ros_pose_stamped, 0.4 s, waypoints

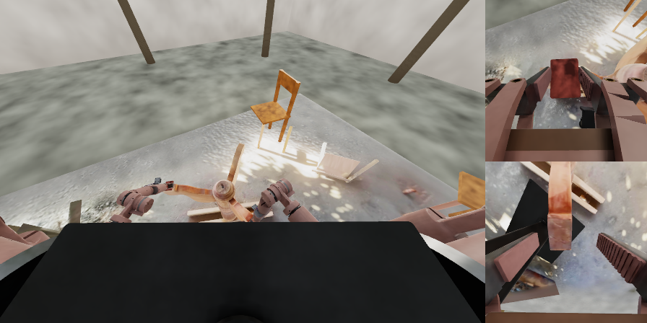R 240 -91 873, 1 0 -100, 61 -79 0, 81. L 441 454 892, 57 5 -82, 10 -100 0, 43. Base. Camera 61 -1 1657, 59 -1 -81, -1 -100 0
right_pose: {position: {x: 0.2402, y: -0.0912, z: 0.8725}, orientation: {x: 0.946, y: 0.325, z: 0.006, w: 0.000}}
right_gripper: {position: 0.0811}
left_pose: {position: {x: 0.4407, y: 0.4540, z: 0.8924}, orientation: {x: -0.952, y: -0.046, z: -0.301, w: 0.012}}
left_gripper: {position: 0.0429}
base: {forward: 0.0000, left: 0.0000, turn_left: 0.000}

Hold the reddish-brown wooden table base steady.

right_pose: {position: {x: 0.2302, y: -0.0823, z: 0.8489}, orientation: {x: 0.944, y: 0.329, z: -0.001, w: -0.001}}
left_pose: {position: {x: 0.4507, y: 0.4807, z: 0.8763}, orientation: {x: -0.953, y: -0.047, z: -0.298, w: 0.015}}
left_gripper: {position: 0.0369}
base: {forward: 0.0000, left: -0.0001, turn_left: 0.000}
